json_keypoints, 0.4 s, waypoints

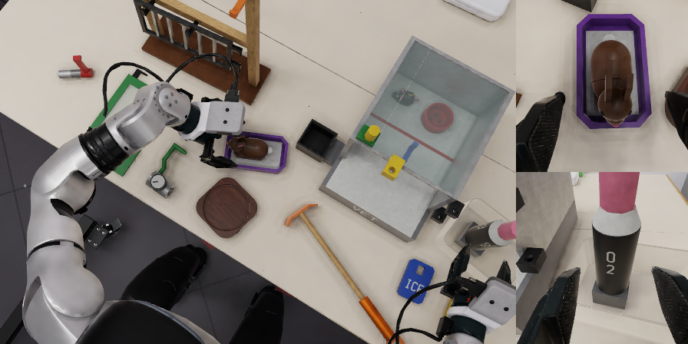R 366 -314 96, 96 8 -26, 8 -100 0, 56. L 335 126 49, 24 -60 -77, -92 -40 3, 77. Camera 145 -36 849, 20 12 -97, 52 -85 0
{"right": {"points": [250.5, -323.2, 126.7, 362.9, -275.8, 95.6, 369.2, -351.7, 95.8]}, "left": {"points": [306.9, 197.5, 140.9, 291.0, 106.6, 50.2, 379.7, 145.2, 47.6]}}

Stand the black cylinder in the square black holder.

{"right": {"points": [251.4, -325.1, 129.2, 364.2, -278.0, 98.5, 370.1, -354.8, 98.9]}, "left": {"points": [306.9, 197.5, 141.0, 291.4, 106.6, 50.3, 379.6, 145.1, 47.8]}}
